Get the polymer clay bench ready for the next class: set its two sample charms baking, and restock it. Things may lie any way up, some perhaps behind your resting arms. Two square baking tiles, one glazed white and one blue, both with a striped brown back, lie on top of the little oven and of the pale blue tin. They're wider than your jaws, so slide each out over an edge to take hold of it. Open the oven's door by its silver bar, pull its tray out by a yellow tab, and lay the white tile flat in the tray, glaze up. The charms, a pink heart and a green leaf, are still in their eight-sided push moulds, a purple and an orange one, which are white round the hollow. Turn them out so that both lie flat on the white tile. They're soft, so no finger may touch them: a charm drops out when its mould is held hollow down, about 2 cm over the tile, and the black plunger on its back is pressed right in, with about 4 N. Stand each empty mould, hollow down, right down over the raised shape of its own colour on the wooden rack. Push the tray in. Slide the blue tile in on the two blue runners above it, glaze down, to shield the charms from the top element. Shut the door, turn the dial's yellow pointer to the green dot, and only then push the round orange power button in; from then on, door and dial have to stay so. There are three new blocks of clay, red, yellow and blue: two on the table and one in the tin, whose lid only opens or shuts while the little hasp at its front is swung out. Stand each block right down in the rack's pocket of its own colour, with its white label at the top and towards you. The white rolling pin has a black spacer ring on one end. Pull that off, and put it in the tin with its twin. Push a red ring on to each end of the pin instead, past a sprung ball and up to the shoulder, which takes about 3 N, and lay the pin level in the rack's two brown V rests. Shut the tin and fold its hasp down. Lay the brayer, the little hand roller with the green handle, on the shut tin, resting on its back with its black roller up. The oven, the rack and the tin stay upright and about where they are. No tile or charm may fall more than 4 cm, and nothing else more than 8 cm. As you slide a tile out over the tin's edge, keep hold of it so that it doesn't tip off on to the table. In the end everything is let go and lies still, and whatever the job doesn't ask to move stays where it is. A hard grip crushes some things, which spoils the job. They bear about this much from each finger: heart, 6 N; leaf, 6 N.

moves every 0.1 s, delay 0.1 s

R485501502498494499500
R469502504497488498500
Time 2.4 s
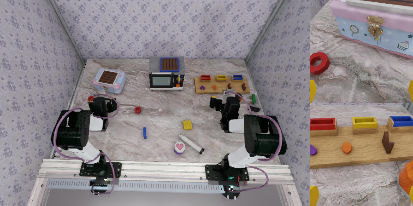C558 R585713389514543589599495487093 L412716388475547584597512522093

R463502506496485498500
R457501507496482497500
R455498508497481497500
R457498507497482497500
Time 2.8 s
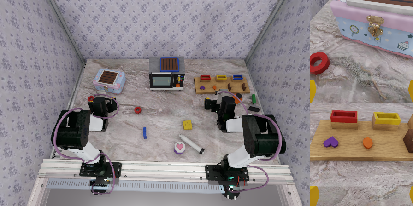C558 R574715390501547588600492503093 L412716388475547584597512522093

R455499504496481497500
R454500502496480497500
R457500502496481497500
R455500499496480497494
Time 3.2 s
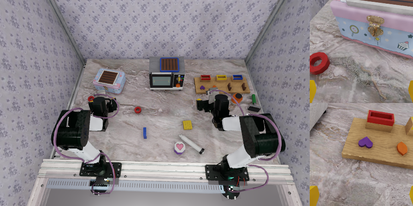C558 R559716390484551585597491523092 L412716388475547584597512522093

R454500497496480497494
R456500496497481497500
R455500493497480497500
R454500491497480497500
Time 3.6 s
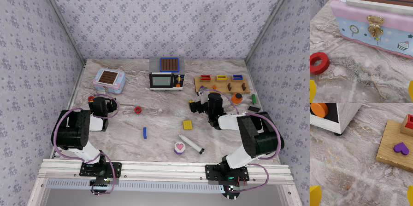C558 R546717388471555579591489541088 L412716388475547584597512522093

R457498491497481497500
R456497489497480498500
R456498487497479497500
R458499486497480498500
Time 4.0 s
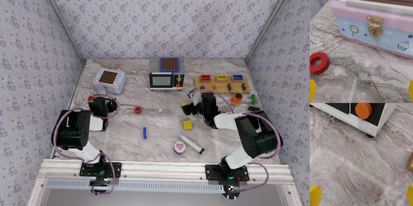C558 R535716385460557571582489555088 L412716388475547584597512522093

R457499483497480498500
R457498480497479498500
R459497481498480498500
R459496479498480498495
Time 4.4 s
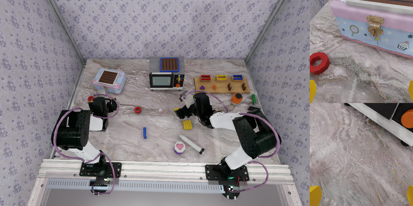C558 R521717379447560560569489572087 L412716388475547584597512522093

R459497476498479498495
R461497476497480498500
R462497474497480498500
R462496472497479498500
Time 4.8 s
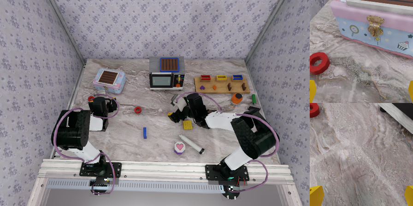C558 R511716372439562549556490582084 L412716388475547584597512522093

R465496472498480498500
R465496469497480499500
R466496466497479499500
R468496467497480499500
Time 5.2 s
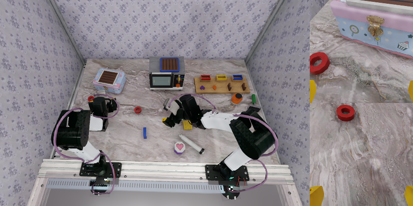C558 R500716362431564534537491592084 L412716388475547584597512522093

R469495465497479499500
R471495464497480499500
R472495465497480499500
R480496474498485499500
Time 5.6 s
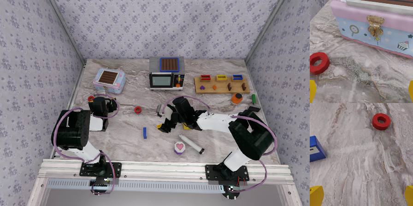C558 R491715352427566520520492598084 L412716388475547584597512522093

R484496478498487500494
R486496480498489500494
R485494479498489500500
R485493481498489500500
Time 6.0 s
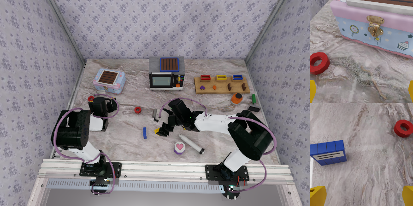C558 R488715347427567513511493599078 L412716388475547584597512522093

R487494484498490500500
R489495486498491500500
R490496486498492500500
R490496486498492501500
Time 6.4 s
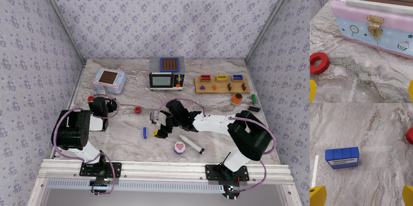C558 R486714344426567509506494600078 L412716388475547584597512522093

R489495487499492501500
R490495489499493501500
R491495491499494501500
R493495493499495501500
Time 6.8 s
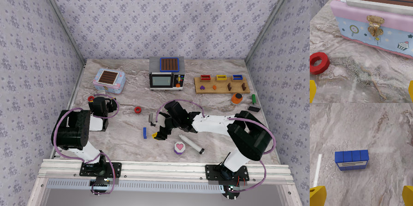C558 R485714342426567506503494600078 L412716388475547584597512522093

R494495495499496501500
R494495495499496501500
R494495495499496501500
R494495495499496501500
R494496496499497500500
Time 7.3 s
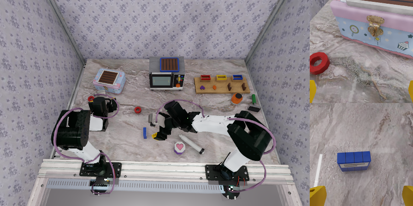C558 R484713341425566505501494600078 L412716388475547584597512522093

R497498497
R499501498
R501501499
hold
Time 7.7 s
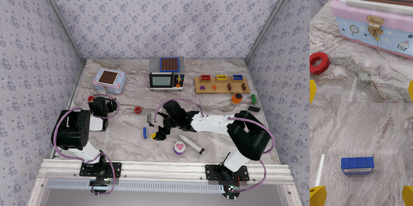C558 R484713340426567503499495600078 L412716388475547584597512522093

hold
hold
hold
R491508498499498499500
R483515496498497497500
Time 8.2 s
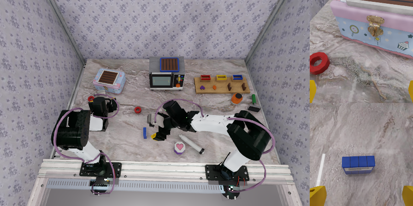C558 R482714340426568501498496600078 L412716388475547584597512522093

R483515496498497497500
R485513498498497498500
R488510501
R488509501499499499500
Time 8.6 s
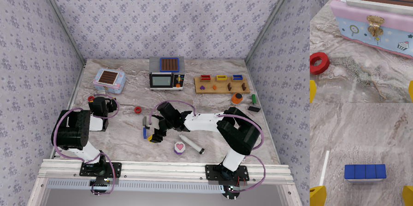C558 R478720339429570497494499600078 L412716388475547584597512522093

R489509499499498499500
R490504501
R492503501
R493504500500499500500
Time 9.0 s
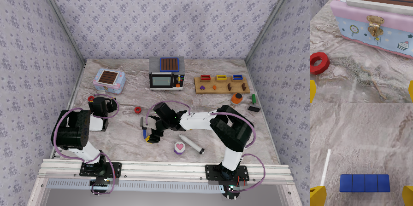C558 R475722339430571495493500600078 L412716388475547584597512522093

R492505499
R491505500500499500500
R492505501
R494503501
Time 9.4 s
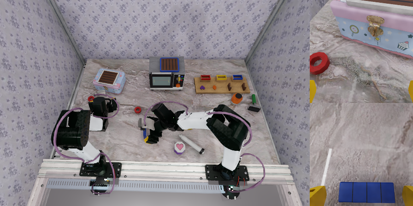C558 R473724338431572493491501600078 L412716388475547584597512522093

R496501501
R497499502
R498499502
R498499502
R498499502
R498499502
R498499502
R498499502
R498499502
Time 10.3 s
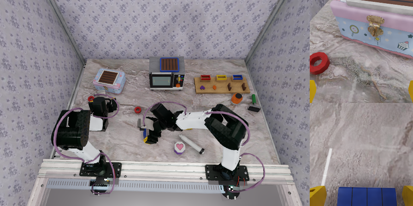C558 R473724339430571493491501600078 L412716388475547584597512522093

hold
hold
hold
hold
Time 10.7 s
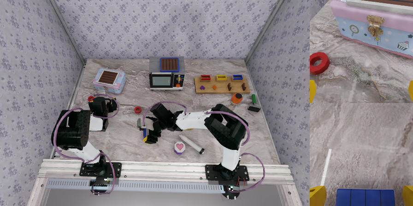C558 R472724339430571494491500600078 L412716388475547584597512522093

R500500500500500500478
R500500500499500499478
R500500500499500499467
R501501500499500499477
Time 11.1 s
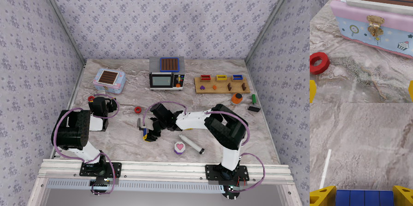C558 R472723339429571494491500600046 L412716388475547584597512522093

R503502499499500499488
R503503498499500499489
R503489497501500502489
R504476496502500504490
R512468506502503506490
R521460516503505507490
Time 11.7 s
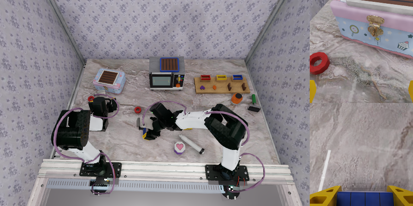C558 R472721339429570495491499600046 L412716388475547584597512522093

R529467526501509506490
R536479532499511503490
R538491530498511501490
R529496516497507500490
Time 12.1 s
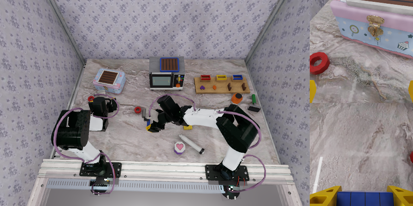C558 R481714352426567505505497600046 L412716388475547584597512522093

R529494514498507501490
R531490516499508502490
R536488521499509502490
R529488517499508502490
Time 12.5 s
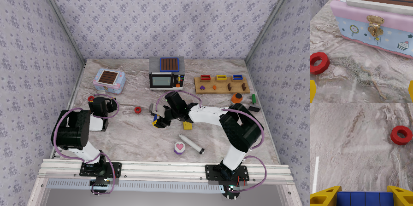C558 R489715358427568511513499599046 L412716388475547584597512522093

R530489515499508502490
R533491514499508502490
R539491516498509502490
R532490513499508502490
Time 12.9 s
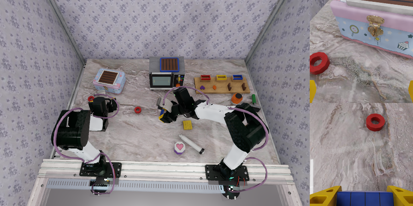C558 R500714367429568519526500597046 L412716388475547584597512522093

R532490510499508502490
R534491508499508502490
R540491511499510503490
R533492509499508502490
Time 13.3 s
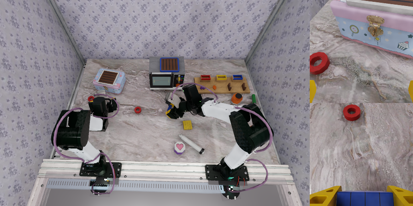C558 R508713371430567525535501594046 L412716388475547584597512522093

R533492507499508502490
R534492505499508503490
R541491506499510503490
R534492504500508502490
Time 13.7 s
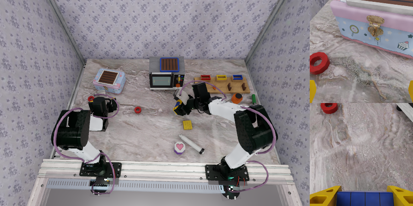C558 R520713377433567532545503589046 L412716388475547584597512522093

R532492503500509502490
R534493502500510502490
R541493504499512502490
R535492504500510502490
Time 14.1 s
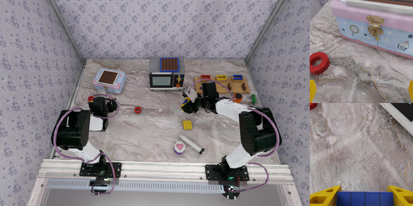C558 R533712381438567541558503582046 L412716388475547584597512522093

R533492505499510502490
R533493506499511501490
R538493509498513501490
R531491508499511501490
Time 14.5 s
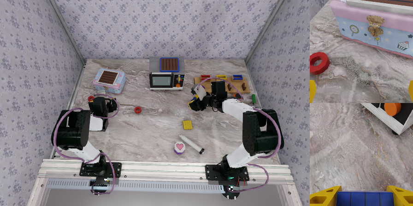C558 R544713384443568546567505574046 L412716388475547584597512522093

R530490513499512501490
R531488520499513500490
R537487527499516500490
R531492522499513499490
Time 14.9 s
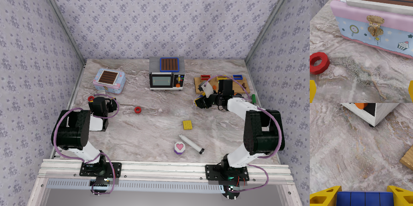C558 R551710390448568552574506567046 L412716388475547584597512522093

R530498520497513499490
R531499521496513500490
R536496528497515500490
R531495522498513499490
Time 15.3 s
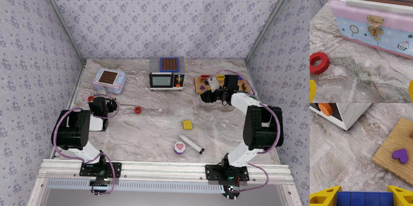C558 R562709398455569557583508555046 L412716388475547584597512522093

R532496520498512499490
R534498520497512500490
R541498524497514500490
R535498518498512499490
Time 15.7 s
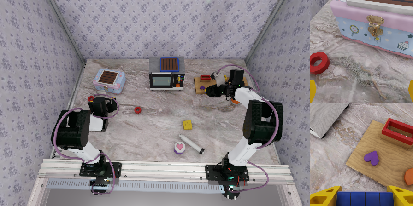C558 R570709405461570560588509547046 L412716388475547584597512522093

R534498515498512499490
R535498516498513500490
R542498520497514500490
R537499515498512500490
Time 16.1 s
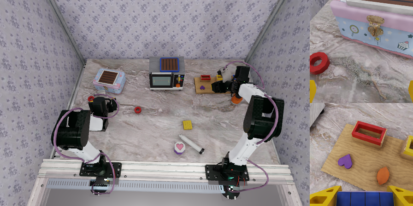C558 R580708411467570563592509537046 L412716388475547584597512522093

R538499513498512499490
R538500512497513500490
R544500516498514500490
R538500512498512500490
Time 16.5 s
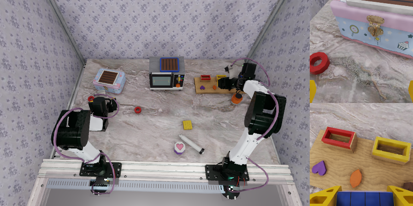C558 R592708416475571566596510525046 L412716388475547584597512522093

R539501509498512500490
R540501508498513500490
R544500510498513500490
R539500507498512499490
